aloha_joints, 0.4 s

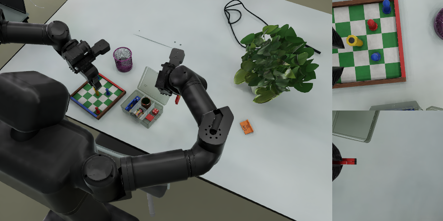R joints 89 -127 -87 -101 -139 42 -63, 518 -215 153, 41 -4 -91, 11 -99 9, 4. L joints -95 46 -101 -104 158 47 68, 406 131 125, 9 -5 -99, -33 -95 2, 25. Camera -166 -492 1236, 46 23 -86, 44 -90 0
[-1.663, 0.794, -1.765, -1.823, 2.756, 0.827, 1.191, 0.26, 1.545, -2.218, -1.517, -1.763, -2.427, 0.740, -1.102, 0.04]

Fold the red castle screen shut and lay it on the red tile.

[-1.663, 0.794, -1.765, -1.823, 2.756, 0.827, 1.191, 0.26, 1.559, -2.203, -1.537, -1.971, -2.581, 0.491, -1.305, 0.00]
